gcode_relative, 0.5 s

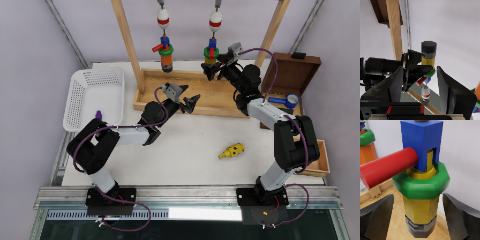R 469 -100 294, 76 63 18, 64 -77 0, 70. L 361 -26 232, 68 -70 21, 72 70 0, 64. Camera -180 3 948, 50 2 -87, 0 -100 -2

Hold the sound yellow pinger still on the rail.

T1 G91 G1 X0.0 Y-0.5 Z0.3 A-0.1 B-0.2 C0.1 S70.2
T2 G91 G1 X-0.1 Y0.6 Z1.4 A-0.3 B-0.3 C0.1 S63.8
